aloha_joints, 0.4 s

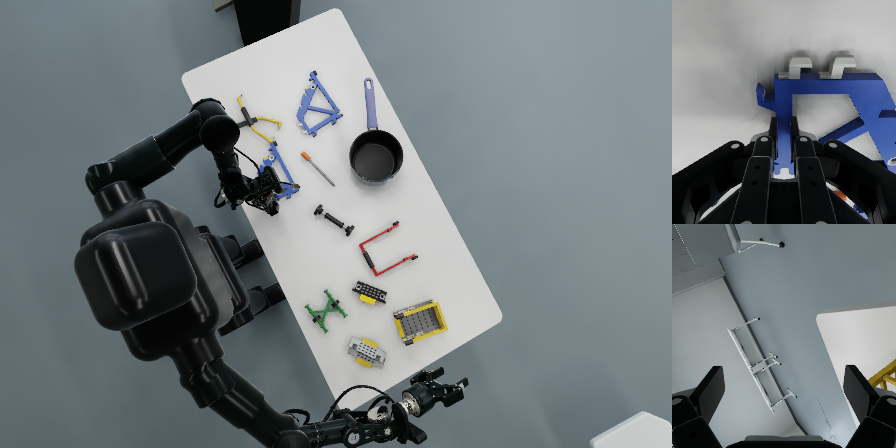R joints 22 -45 64 45 -4 17 -9, 510 -560 176, 91 -5 -42, -36 40 -84, 88. L joints -86 3 47 -100 13 28 28, 288 151 15, 26 0 -97, 1 100 0, 14. Camera 320 -207 1512, 7 13 -99, 88 -47 0
[-1.508, 0.059, 0.826, -1.738, 0.220, 0.483, 0.481, 0.16, 0.386, -0.785, 1.121, 0.777, -0.068, 0.294, -0.165, 1.00]

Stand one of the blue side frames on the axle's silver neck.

[-1.575, 0.095, 0.812, -1.826, 0.207, 0.495, 0.501, 0.00, 0.386, -0.785, 1.121, 0.777, -0.068, 0.294, -0.164, 1.00]
